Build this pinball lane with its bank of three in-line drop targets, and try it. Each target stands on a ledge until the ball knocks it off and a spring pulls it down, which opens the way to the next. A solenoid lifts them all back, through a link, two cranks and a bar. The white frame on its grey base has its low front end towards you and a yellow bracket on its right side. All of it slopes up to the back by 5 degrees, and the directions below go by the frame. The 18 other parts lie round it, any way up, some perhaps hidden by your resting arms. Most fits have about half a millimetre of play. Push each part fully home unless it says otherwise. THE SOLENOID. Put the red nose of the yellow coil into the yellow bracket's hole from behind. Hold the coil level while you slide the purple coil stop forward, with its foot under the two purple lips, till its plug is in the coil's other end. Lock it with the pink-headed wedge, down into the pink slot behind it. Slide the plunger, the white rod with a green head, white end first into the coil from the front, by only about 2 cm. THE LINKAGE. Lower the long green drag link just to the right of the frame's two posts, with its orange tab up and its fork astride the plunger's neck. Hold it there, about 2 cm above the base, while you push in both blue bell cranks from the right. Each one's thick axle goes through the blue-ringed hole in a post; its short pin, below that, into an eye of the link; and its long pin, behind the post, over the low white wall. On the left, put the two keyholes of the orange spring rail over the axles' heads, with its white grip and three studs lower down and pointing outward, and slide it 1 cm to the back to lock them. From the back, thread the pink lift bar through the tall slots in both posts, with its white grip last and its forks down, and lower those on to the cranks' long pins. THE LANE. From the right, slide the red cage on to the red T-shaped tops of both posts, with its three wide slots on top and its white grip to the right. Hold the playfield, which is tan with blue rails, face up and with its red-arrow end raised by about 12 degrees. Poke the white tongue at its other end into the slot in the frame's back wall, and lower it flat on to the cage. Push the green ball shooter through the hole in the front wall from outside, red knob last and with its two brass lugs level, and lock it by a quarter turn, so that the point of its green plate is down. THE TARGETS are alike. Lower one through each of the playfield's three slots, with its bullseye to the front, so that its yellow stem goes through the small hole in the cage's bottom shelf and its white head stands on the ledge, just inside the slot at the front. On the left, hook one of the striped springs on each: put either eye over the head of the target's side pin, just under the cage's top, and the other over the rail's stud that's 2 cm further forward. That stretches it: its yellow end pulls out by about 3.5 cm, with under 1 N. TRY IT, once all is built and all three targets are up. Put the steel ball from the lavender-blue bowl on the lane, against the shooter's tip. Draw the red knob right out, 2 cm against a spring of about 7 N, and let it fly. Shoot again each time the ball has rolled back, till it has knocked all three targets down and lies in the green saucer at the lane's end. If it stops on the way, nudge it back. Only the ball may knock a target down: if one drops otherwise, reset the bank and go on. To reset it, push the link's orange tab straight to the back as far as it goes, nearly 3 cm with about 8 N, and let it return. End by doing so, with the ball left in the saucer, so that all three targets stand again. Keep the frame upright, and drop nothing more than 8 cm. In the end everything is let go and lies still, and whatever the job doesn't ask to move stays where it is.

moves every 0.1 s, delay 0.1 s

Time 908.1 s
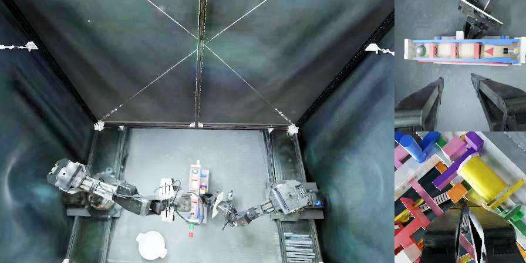C564 R508790312426528561487583445000 L492734298552579532502536407032

R508496528500506501500
R508496529500507500500
R508496530500507500500
R508497526500507500500
R508497525501507500500
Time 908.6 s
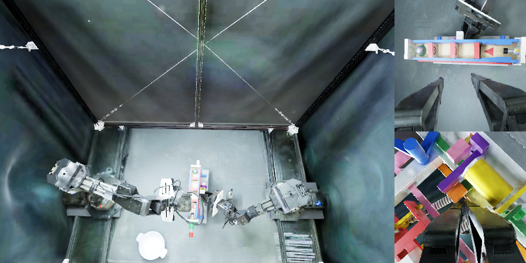C564 R508789313425528560487582445000 L492734298552579532502536407032

R508497523501507500500
R508497521501507500500
R508498521501507500500
R507498522501507500500
R507498521501506500500
R507498521501506500500
R507498521500506500500
R507498521500506500500
R507498521500506500500
R507498521500507500500
R507498521500506500500
R507498521501506500500
R507498521500506500500
R507498520500506500500
R507498521501506500500
R507498521500506500500
R507498521500506500500
R500500500500500500500
hold
R501500503
R501500503
R501500503
R502499505
R502499506
R503499508500503500500
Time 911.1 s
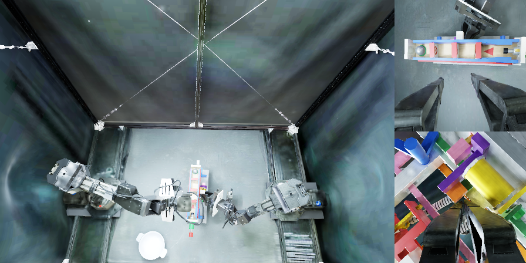C564 R508789313425528560487582445000 L492734298552579532502536407032

R504499510500503500500
R504499511500503500500
R504499513500504500500
R505499515500504500500
R505499515500505500500
R506499517501505500500
R506498518501505500500
R507498520501506500500
R507498522501506500500
R507498523501506500500
R508498524501507500500
R509498524501508500500
R509498523500508500500
R508498521501508500500
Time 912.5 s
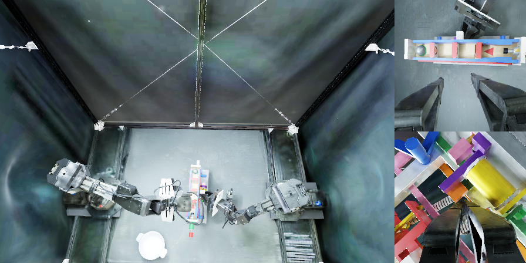C564 R508789314425528561486582445000 L492734298552579532502536407032

R508499518500507499500
R508500518500507499500
R507499518500506500500
R507499517500506500500
R507499517500506500500
